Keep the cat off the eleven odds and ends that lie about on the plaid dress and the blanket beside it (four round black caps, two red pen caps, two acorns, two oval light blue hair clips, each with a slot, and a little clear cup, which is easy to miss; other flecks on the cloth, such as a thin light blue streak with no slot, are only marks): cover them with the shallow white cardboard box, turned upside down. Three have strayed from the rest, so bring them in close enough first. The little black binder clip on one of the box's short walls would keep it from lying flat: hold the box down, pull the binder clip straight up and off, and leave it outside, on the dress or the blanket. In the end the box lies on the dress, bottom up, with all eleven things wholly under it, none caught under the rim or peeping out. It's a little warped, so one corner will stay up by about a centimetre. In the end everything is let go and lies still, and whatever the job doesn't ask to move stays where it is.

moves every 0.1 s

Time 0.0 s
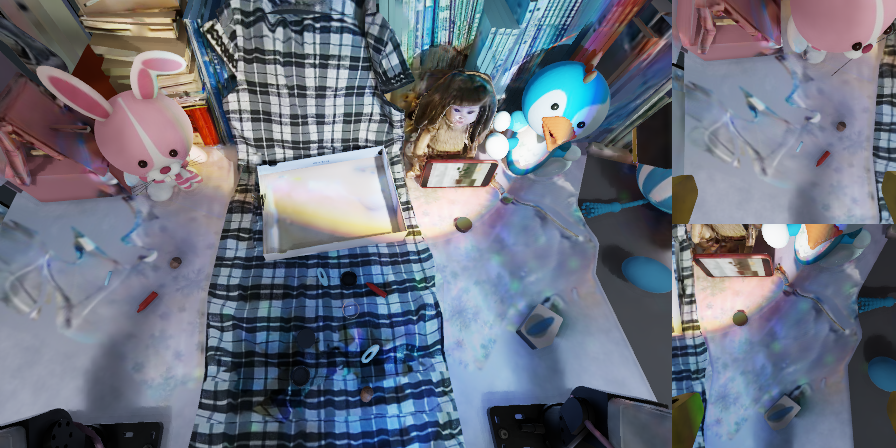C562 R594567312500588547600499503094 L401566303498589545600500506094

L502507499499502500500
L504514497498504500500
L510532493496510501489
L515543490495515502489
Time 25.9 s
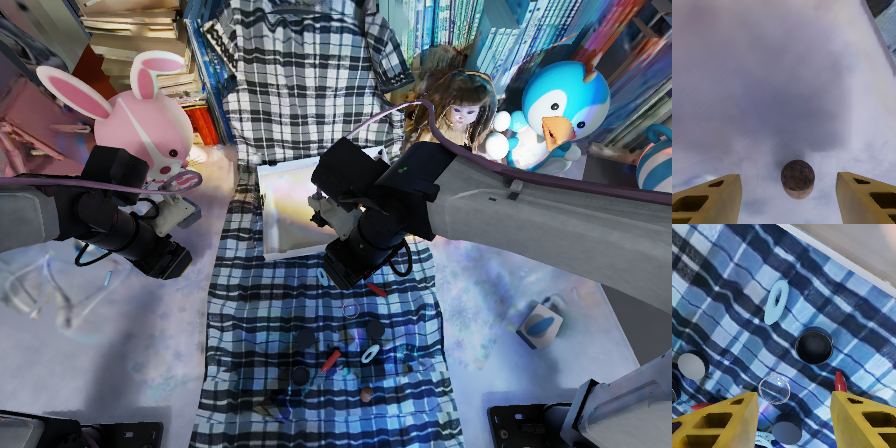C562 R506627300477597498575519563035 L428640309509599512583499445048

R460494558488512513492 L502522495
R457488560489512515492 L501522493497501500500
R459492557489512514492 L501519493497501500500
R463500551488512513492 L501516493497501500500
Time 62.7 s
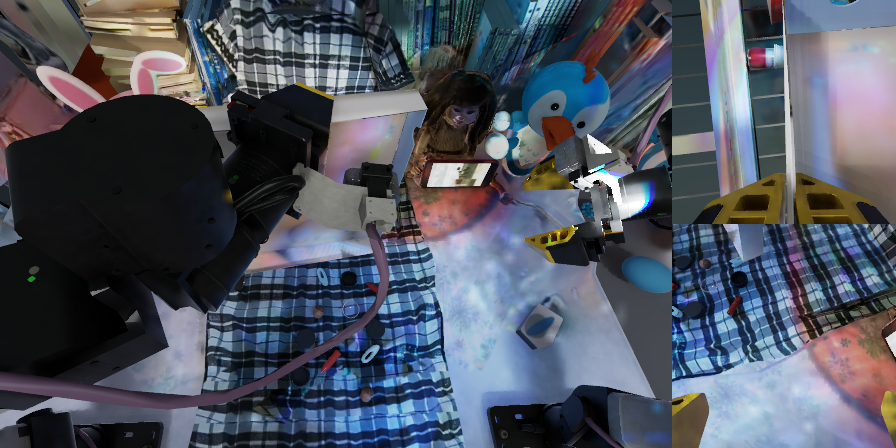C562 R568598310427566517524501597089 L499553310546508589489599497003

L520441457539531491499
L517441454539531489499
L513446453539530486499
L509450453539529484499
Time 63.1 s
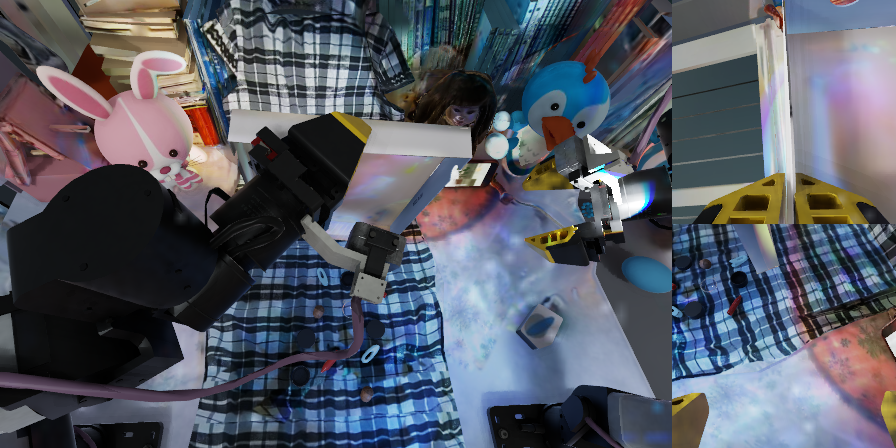C562 R568598310427566517524501597089 L506552303566490574490597521003

L506465458534525483499
L504480465528520484499
L502504475519511486499
L498518483512503488499
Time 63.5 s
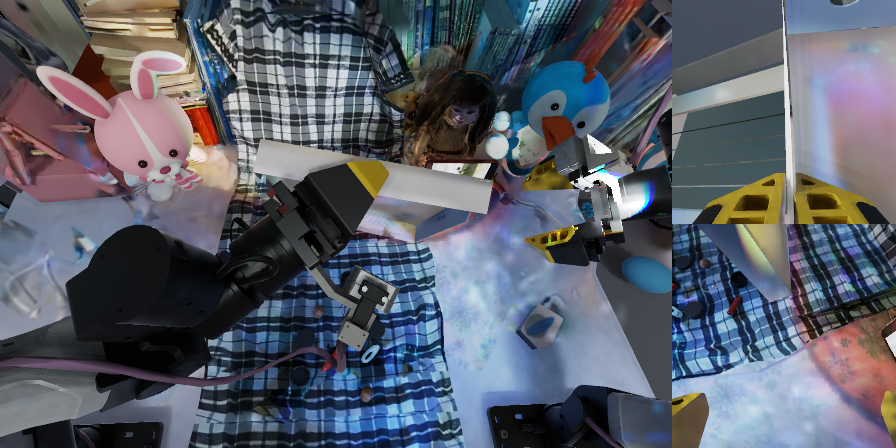C562 R568598310427566517524501597089 L511557296578474557502592539003

L495520487508500489499
L495516488507501490499
L493502490507501490499
L493493491507501490499
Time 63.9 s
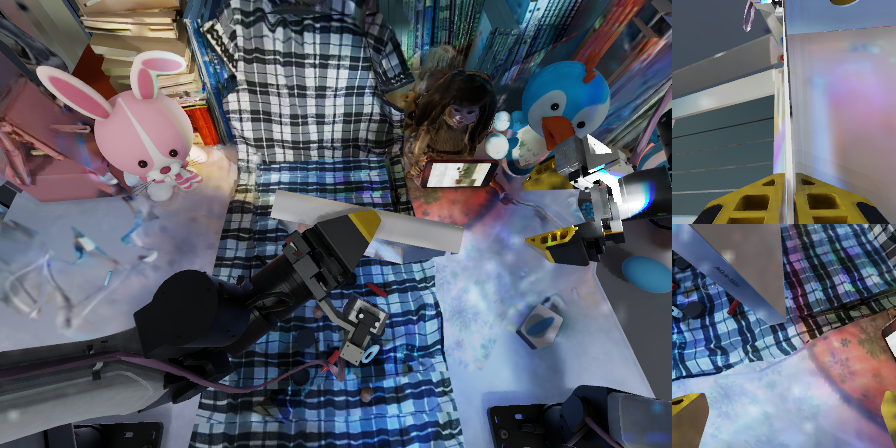C562 R568598310427566517524501597089 L512576295578477558499592538003

L492487490508501489499
L494491490507501491499
L496499491504501494499
L499507491501502497499
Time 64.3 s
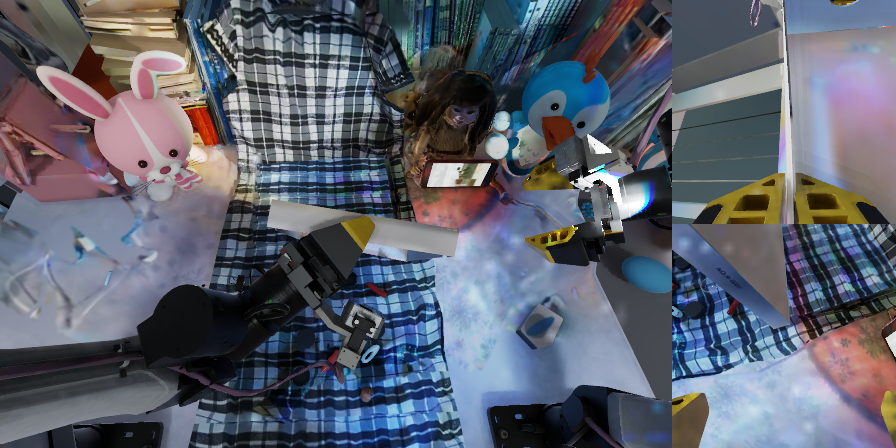C562 R568598310427566517524501597089 L510578294576471558504591541003

L501513492499503499499
L504520492498504501499
L505518493497505502499
L506516493497505503499
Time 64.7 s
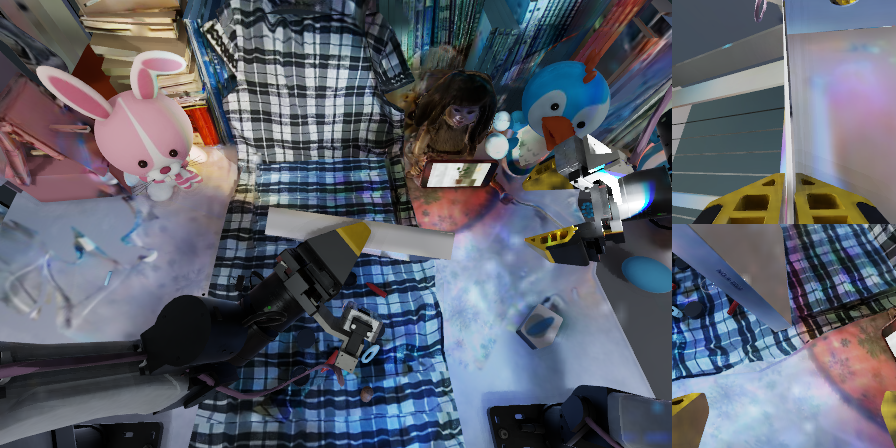C562 R568598310427566517524501597089 L509579294575468558507590542003

L506514494496505505499
L507514494496504505499
L507514494496504505499
L507514494496504505499
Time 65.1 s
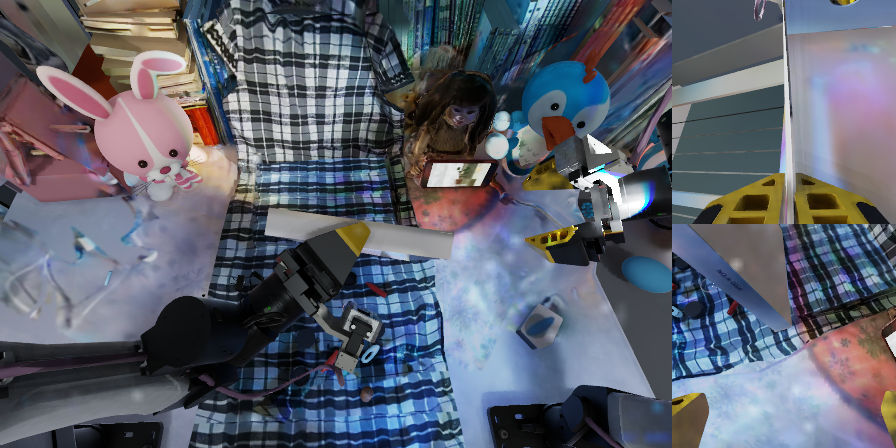C562 R568598310427566517524501597089 L509579294574468558507591542003

L507514494496505505499
L507514494496505505499
L507514495497505505499
L506514495497505505499
L507513494497505505499
L507513494497505505499
L507513495497505505499
L506513495497505505499
L507513494497505505499
L507513494497505505499
L507513495497505505499
L506513495497505505499
L507513494497505505499
L507513494497505505499
L507513495497505505499
L507513495497505505499
L507513494497505505499
L507513495497505505499
L507513495497505505499
L507513494497505505529
L507513494497505505529
L506510495498504504519
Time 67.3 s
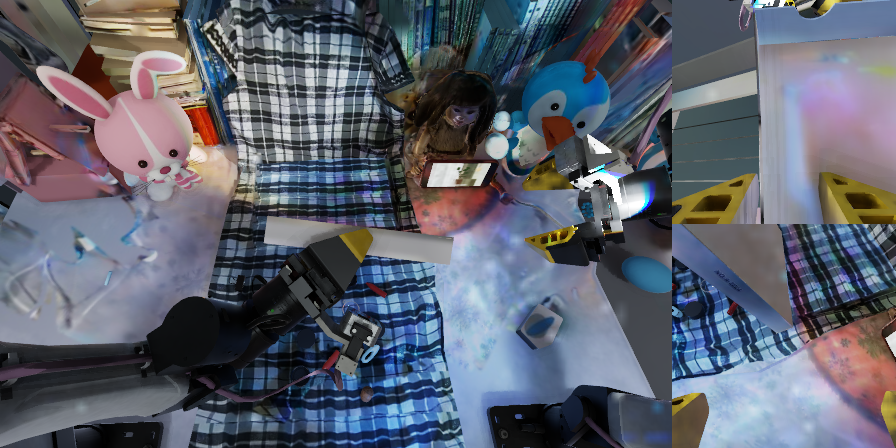C562 R568598310427566517524501597089 L510583293577473558503592539030

L503499496500503500500
L502498496500503500500
L502498496500503500500
L499509497492500503505
L495520498484496507505
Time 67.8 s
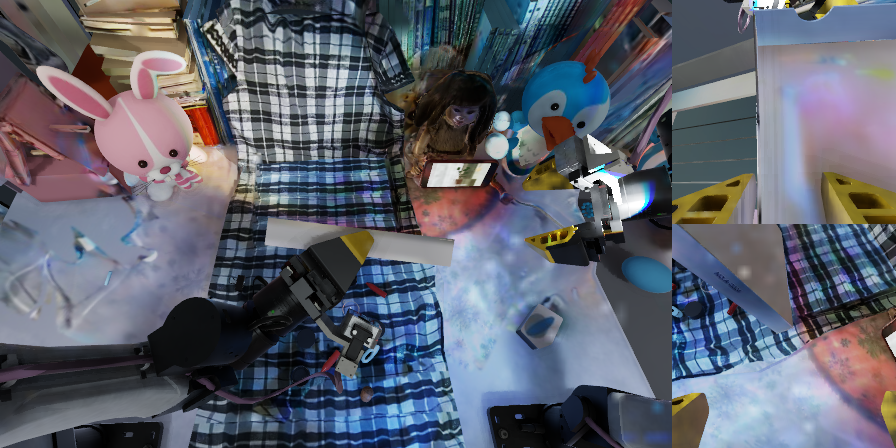C562 R568598310427566517524501597089 L510584292577475559503593536034

L491520489479496508509
L487519484478495508507
L485521481477495507511
L484521481477494506508
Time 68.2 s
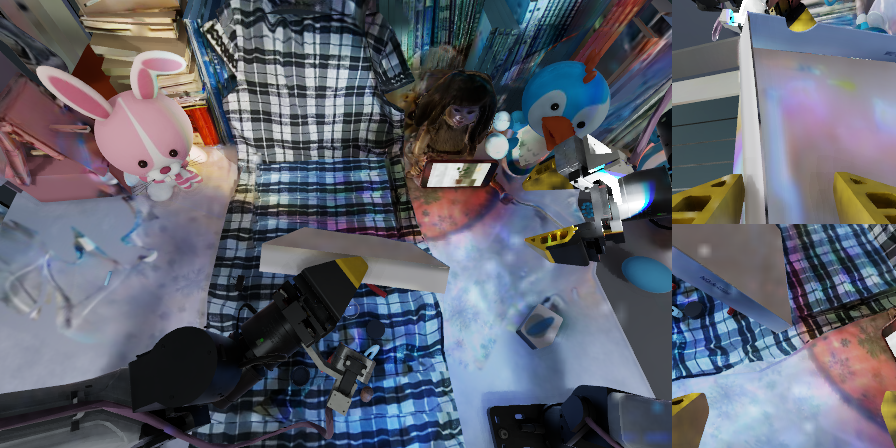C562 R568598310427566517524501597089 L508589285578493562495598517047

L484521480475493505514
L483520478474493503510
L483521476475493501511
L484520476476494499506
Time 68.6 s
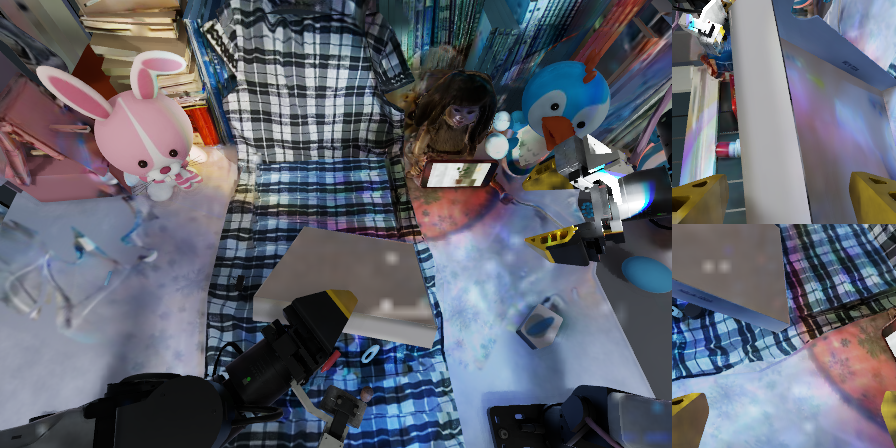C562 R568598310427566517524501597089 L505595276576511564489599496061

L487521476477495497509
L490518477477496495507
L493514479479497492509
L496511481481497490505
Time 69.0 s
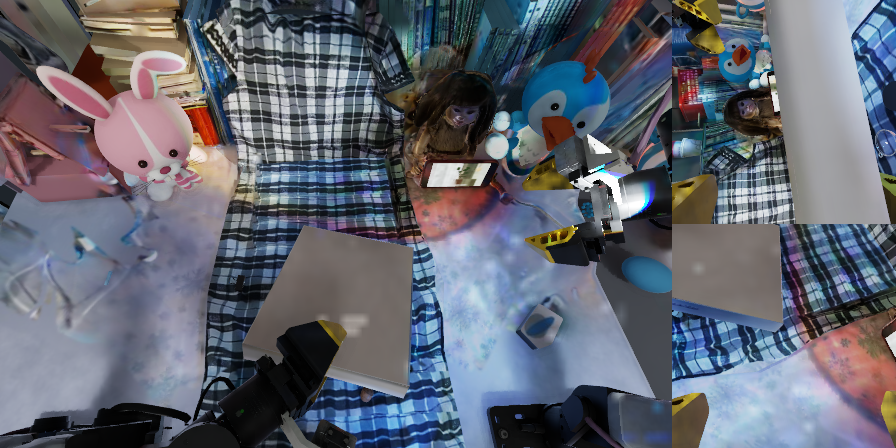C562 R568598310427566517524501597089 L501608266573531561484595471074

L501502483485498484500
L506495485488499479500
L508501486489499480500
L508505487489500481500
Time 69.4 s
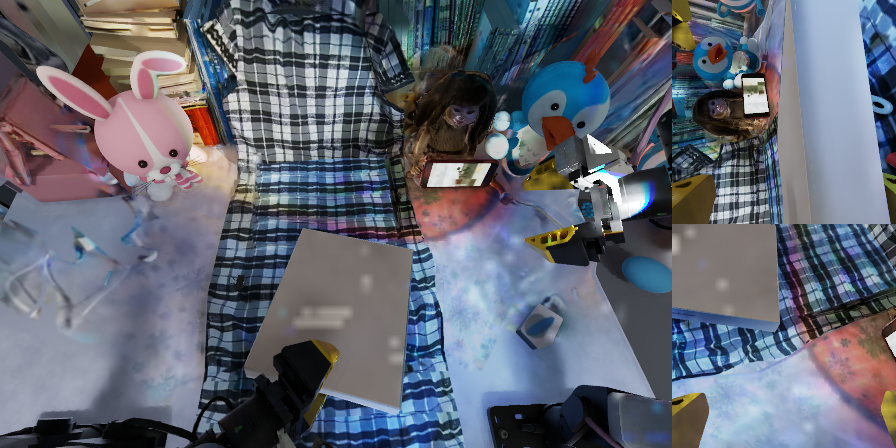C562 R568598310427566517524501597089 L500617261573535558488591460075

L509509488490501484500
L509512489490501486500
L510506491492502488500
L511500492494502488500
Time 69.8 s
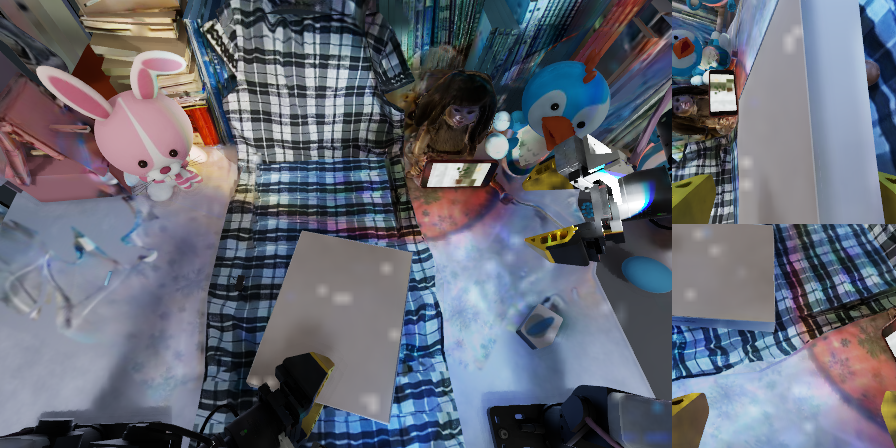C562 R568598310427566517524501597089 L499629258572541556486587453075

L512495493495503489505
L511497492496504492505
L510498493497505494500
L507506493498505498500
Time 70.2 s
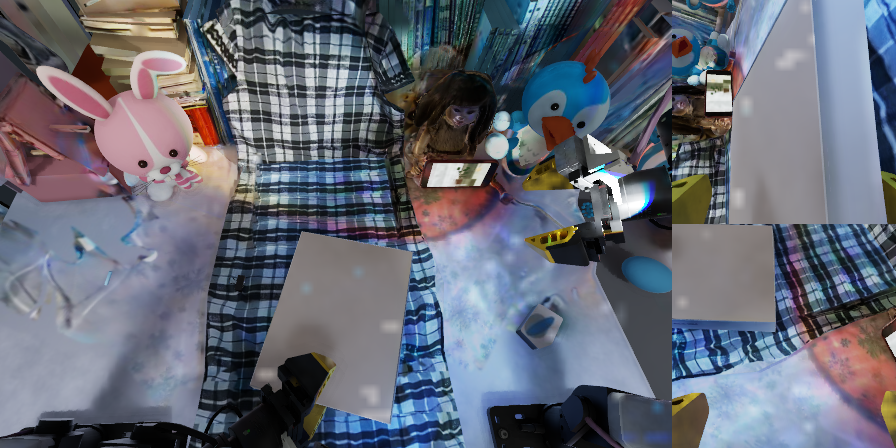C562 R568598310427566517524501597089 L500631258573539555489587452079

L505506493498505499500
L503506493498505501500
L502506493498505502500
L502506493498505503500
